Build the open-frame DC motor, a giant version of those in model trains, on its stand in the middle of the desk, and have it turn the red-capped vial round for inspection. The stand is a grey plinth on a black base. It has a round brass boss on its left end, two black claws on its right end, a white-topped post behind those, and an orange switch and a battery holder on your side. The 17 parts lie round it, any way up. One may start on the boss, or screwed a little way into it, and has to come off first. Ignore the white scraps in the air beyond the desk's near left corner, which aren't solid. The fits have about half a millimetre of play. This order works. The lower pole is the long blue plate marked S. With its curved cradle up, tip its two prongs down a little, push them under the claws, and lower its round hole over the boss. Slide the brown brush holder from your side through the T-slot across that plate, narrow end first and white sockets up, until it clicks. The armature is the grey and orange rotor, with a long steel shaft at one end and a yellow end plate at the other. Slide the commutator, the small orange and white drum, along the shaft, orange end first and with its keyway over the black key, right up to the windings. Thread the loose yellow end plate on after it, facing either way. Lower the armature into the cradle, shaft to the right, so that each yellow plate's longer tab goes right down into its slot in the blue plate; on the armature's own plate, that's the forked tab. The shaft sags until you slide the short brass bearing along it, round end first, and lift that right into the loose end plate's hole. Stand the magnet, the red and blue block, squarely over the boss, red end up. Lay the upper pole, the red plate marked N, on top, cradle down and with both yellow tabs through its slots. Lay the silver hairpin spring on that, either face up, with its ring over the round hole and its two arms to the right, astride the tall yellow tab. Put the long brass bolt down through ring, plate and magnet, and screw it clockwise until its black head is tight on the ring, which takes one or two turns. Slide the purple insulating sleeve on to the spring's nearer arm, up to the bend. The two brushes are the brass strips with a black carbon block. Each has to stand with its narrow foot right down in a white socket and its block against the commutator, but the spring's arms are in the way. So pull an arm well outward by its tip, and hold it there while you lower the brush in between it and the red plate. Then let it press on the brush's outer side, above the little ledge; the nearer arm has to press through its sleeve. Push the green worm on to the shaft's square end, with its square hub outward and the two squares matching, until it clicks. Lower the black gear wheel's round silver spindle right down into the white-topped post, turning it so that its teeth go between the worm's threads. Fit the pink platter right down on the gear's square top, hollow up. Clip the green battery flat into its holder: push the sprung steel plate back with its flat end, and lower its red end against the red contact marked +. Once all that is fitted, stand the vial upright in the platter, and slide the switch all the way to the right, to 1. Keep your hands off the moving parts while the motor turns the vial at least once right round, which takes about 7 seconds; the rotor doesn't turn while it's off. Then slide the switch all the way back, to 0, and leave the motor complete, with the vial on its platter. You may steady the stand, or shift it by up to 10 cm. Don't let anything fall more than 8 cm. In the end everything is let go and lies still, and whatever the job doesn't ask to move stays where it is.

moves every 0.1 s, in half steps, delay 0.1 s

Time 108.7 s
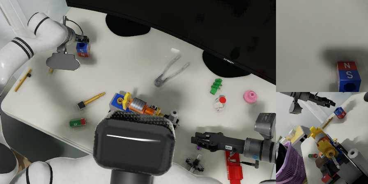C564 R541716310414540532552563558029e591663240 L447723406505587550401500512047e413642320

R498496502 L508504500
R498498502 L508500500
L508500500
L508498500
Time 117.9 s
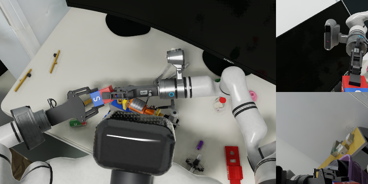C564 R476681332401512499509580559039e573666282 L473684331587515547533553422039e400658240

R500500500500500500461
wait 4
L500500500500500500514
L500500500500500500508
L500500500500500500507
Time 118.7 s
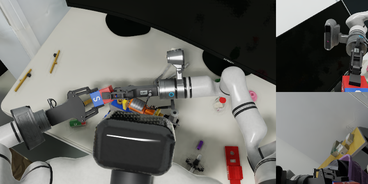C564 R476682332401512499509580559039e573666282 L473683331587515547533553422047e400658240

hold
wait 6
L486498493
L472496485
L436498466496500499500
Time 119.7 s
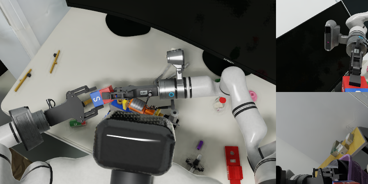C564 R476681332401512499509580559039e573666282 L471683330587515547533554422047e399656239

L410498451493500497500
R500502500503500495490 L407518444459502488500
R500502500504502491490 L415534444427504481500
R504512507511502475490e536478507 L422542451419502482500
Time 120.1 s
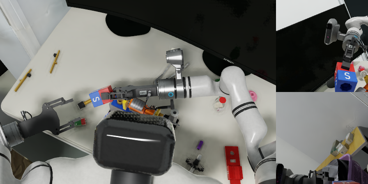C564 R476681331401515499511579560039e575664283 L453686319589520542536526410047e393648238

R506520511519502461490e543464520 L431542455419500482500e454464542
R510522518523500454490 L438540458418498486500e463470547
R511526522525498452490 L443536463420498488500
R507526525526496450490 L450530467425496491500
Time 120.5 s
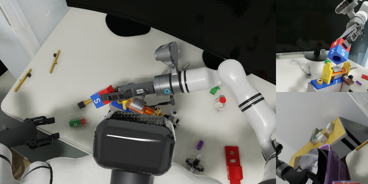C564 R477686333410543502533565569039e580656289 L440695310591530528538465415047e384641247

R508526527526494448490 L458524476429494494500
R508524527524492448490 L474512485453496498500
R508522529522490450490 L487504495471498500500
R508524527522486450490 L495500497485498499500
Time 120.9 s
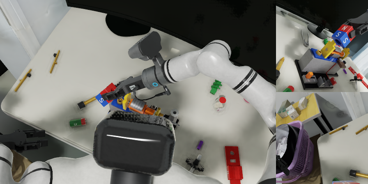C564 R478692338431572506548540578039e577642302 L434699307591537518539434436047e380637254

R506526527520486449490
R505528525516486450490
R503530524514484450490
R506540517511486455490
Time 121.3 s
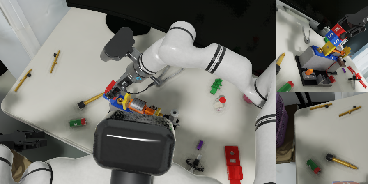C564 R481699343461591510551513585039e562630312 L434699307591537518540434437047e380637255

R507546513510486459490
R509544504505490476490
R504534499503494493490e489522496
R504520501
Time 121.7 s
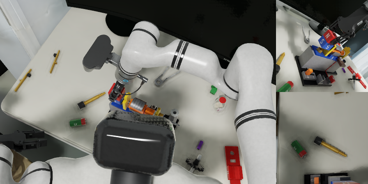C564 R483708344477597511546501589039e550626314 L434699307591537518540433437047e380637255

R502506502
hold
hold
hold
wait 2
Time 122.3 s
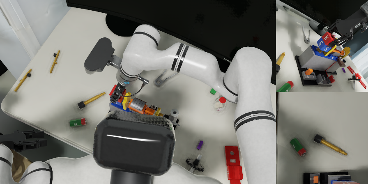C564 R483709344477597511546501589039e551629314 L434699307591537518540433437047e380637255

hold
R504506501
R508512498498500502490
R508512498
R504512499
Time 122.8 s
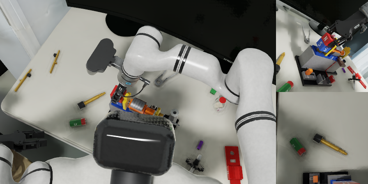C564 R484710344476596511546502589039e551630313 L434699307591537518540433437047e380637255

R500512500
R500512500
R500512498
R500514498
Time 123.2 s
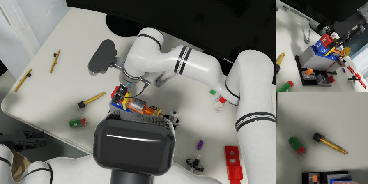C564 R484712344476596510546502589039e552631313 L434699307591537518540433437047e380637255

R500512500
R500508500
hold
hold
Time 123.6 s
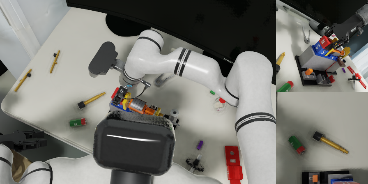C564 R484713344476596510546502589039e552631313 L434699307591537518540433437047e380637255

hold
R498502500500500500514
R500502500500500500507
R500500500500500500506
hold
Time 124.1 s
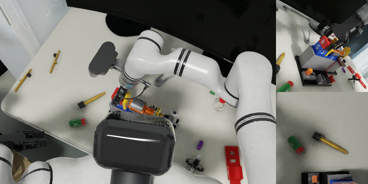C564 R484714344476596511546502589047e552631313 L434699307591537518540433437047e380637255

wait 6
R504486499
R508472498
R529448490502498500500
R547432480
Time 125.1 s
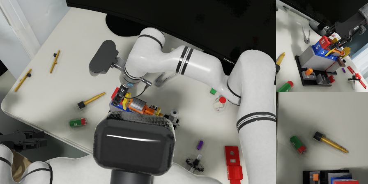C564 R486708342475596510544502590047e556629313 L434699307591537518540433437047e380637255

R585454466507470492500
R611484454511440485500
R624506448510434481500
R620512449511434483500
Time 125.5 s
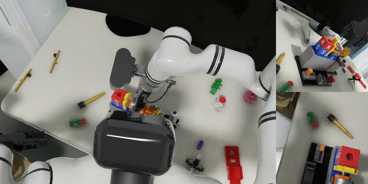C564 R504702333480598509508493599047e572625310 L434699307591537518540433437047e380637255

R618522447509434486500
R618526447507434486500e591510446
R616532447505436487505e585512437
R616536447505436487505
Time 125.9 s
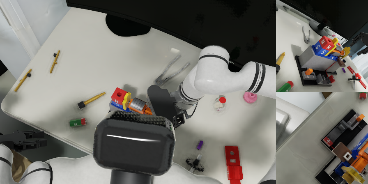C564 R527707321486599506456488589048e589625300 L434699307591537518540433437047e380637255

R614540448504436489505
R612542448504438489500
R611546446504438489500
R609548447502436489500
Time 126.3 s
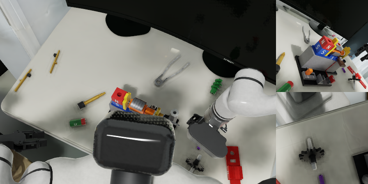C564 R549716310491600503417491555052e603624285 L434699307591537518540433437047e380637255

R607554447500438490505
R606558447500440490505
R594562452498452492500
R583564458499462494500
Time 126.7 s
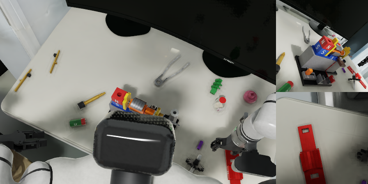C564 R570727300497600501401497512056e611623271 L434699307591537518540433437047e380637255

R552552473500482498500
R527538484
R505520497
R500508498
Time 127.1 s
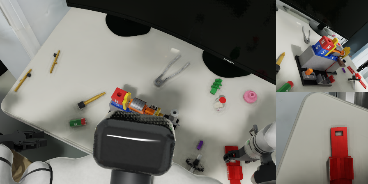C564 R578735296498600500400498505056e612624265 L434699307591537518540433437047e380637255

hold
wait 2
R500514498
R500526498
R498524498
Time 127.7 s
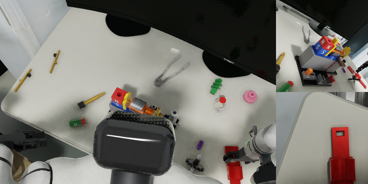C564 R578738296498600500400498505056e612626265 L434699307591537518540433437047e380637255

R498520498
R498518498
R498516498
R498510500
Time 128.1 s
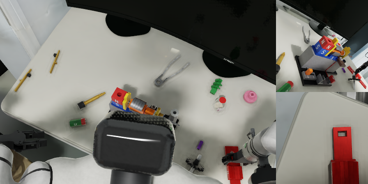C564 R577741296498600500400498505056e612629265 L434699307591537518540433437047e380637255

R500508500
R500510500
R498514498
R498514498
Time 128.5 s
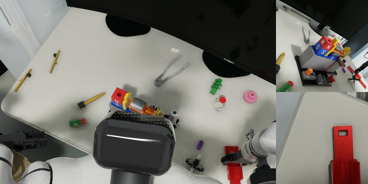C564 R578743296498600500400498504056e611630265 L434699307591537518540433437047e380637255

R498508498
hold
hold
hold
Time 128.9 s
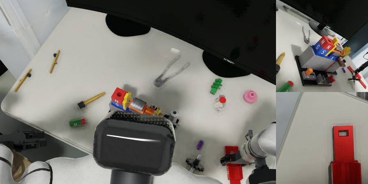C564 R577744296498600500400498505056e611631265 L434699307591537518540433437047e380637255

hold
R500500500500498498460
R500500500500498498460
R498500502500500500460
R500500502500500500460
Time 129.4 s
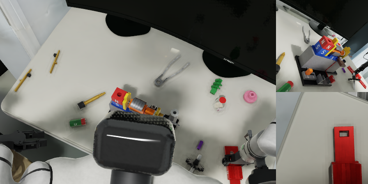C564 R577744296498600500400498504044e611631265 L434699307591537518540433437047e380637255

R500500500500500500460
R500500500500500500460
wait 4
L504496501493500495500
L511494504486500493500
L544476513470502484500
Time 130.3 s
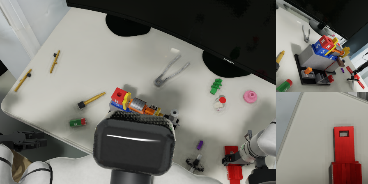C564 R577744296498600500400498504044e611631265 L435698307592536517538429441047e380637257

L573458519454502477500
L596444527452506477500
L604442527453506479500
L606440529455508481506
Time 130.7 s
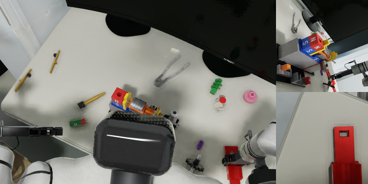C564 R577744296498600500400498504044e611631265 L453688311597524504524407471047e379639266

L606440529456508483506
L608438531456510483507
L610438528454512485500e524528575
L610438528454514485500
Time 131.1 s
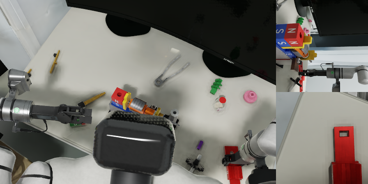C564 R577744296498600500400498504044e611631265 L474677317599512491512401507055e382641280

L612436526454516485500
L601442524450518488500
L590448522451518490500
L557466511466514493500
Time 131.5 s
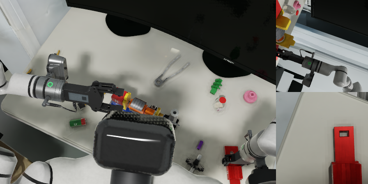C564 R577744296498600500400498504044e611631265 L494666322598498479508410542055e390646295

L529480502478512494500
L510494500489506496500
L506496499
hold
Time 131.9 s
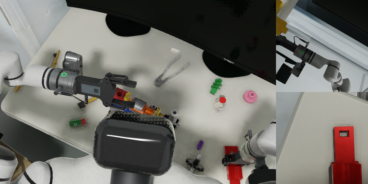C564 R577744296498600500400498504044e611631265 L498663322596493475507414550055e395647301

hold
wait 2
L494500499499498504500
L486502503496496511500
L453510512494492520500
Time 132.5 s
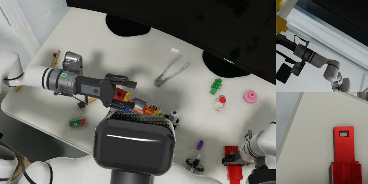C564 R577744296498600500400498504044e611631265 L497663322597496475509415551055e392645300

L424516520491488526500
L401522525490486529500
L391520525490486529500
L387522526490484529500
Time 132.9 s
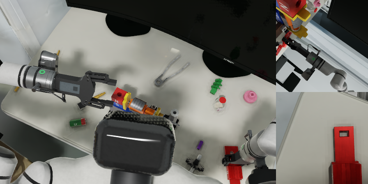C564 R577744296498600500400498504044e611631265 L479667326598512483520422559055e384634295

L387520526492484528500
L395520524490484529500
L402518522490482529500
L435512513492486520500e486468474
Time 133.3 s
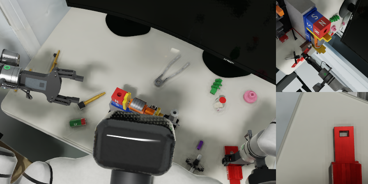C564 R577744296498600500400498504044e611631265 L458671331595530493527431567055e379624290

L463506508495490515500e490480480
L486504501497496507500
L494502501
hold
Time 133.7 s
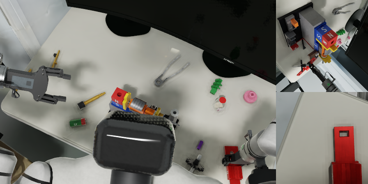C564 R577744296498600500400498504044e611631265 L454671332593536496528434570055e378620288

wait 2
R500484500
R500468500
R500432502498518500490
R496404503496538501490
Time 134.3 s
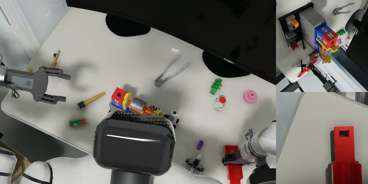C564 R576737295497600499401497510044e612627265 L454671332593536496528434570055e378621288

R491414504493562504490
R484434501491580506490
R475450499487584507490
R473460499485582505490
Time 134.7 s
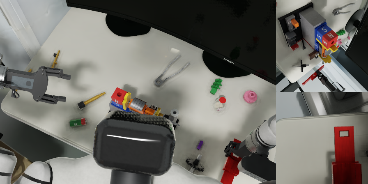C564 R572723296491600496421496561044e613619265 L454672332593536496528434570055e378621288

R470468502485584505490
R466472503483584506490
R464474501481582506490
R460474504479582506490
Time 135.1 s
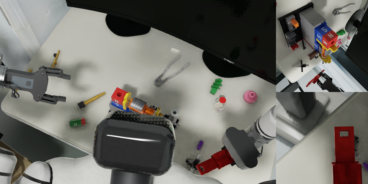C564 R565717297483598491473504596044e613618267 L454672332593536496528434570055e378621288

R458476503477580507490e499518504
R458478505477580507490e498522502
R453480500473580508490
R453478502471578508490
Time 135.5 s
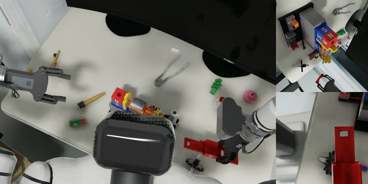C564 R556712297472595488533522592044e612620268 L454672332593536496528434570055e378621288

R452476506469578507490
R452476506467578507490
R449476509465574507490e495520507
R449474509463574508490e495524505
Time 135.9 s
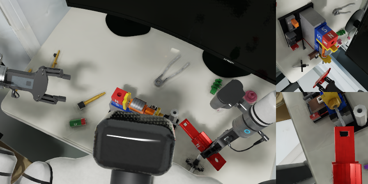C564 R547707299460590485576542550044e611621270 L454672332593536496528434570055e378621288

R446474507461572508490
R450472506459572509490
R449470511457570509490
R449470511455568507490
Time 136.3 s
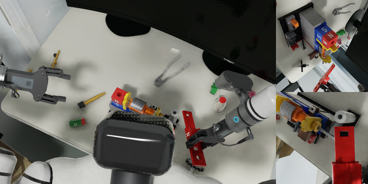C564 R537702301446583484584552488044e611624271 L454672332593536496528434570055e378621288

R449468513453566508490e494520509
R450466514451564510490e495524505
R449466513447562511490
R451466512445562511490
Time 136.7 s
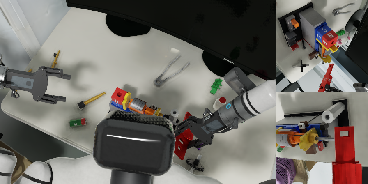C564 R527695304434574485561541432044e610626273 L454672332593536496528434570055e378621288

R452462516443558512490
R455462518441556512490
R455458520439554513490e493520508
R457458517437552513490e493524504
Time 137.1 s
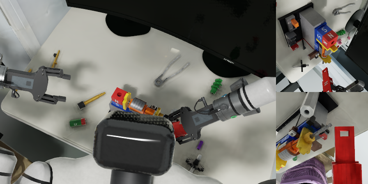C564 R518688308423562486522506403044e609627275 L454672332593536496528434570055e378621288

R459458517436548515490
R461458518434546516490
R464456522432544516490
R466454521432540518490
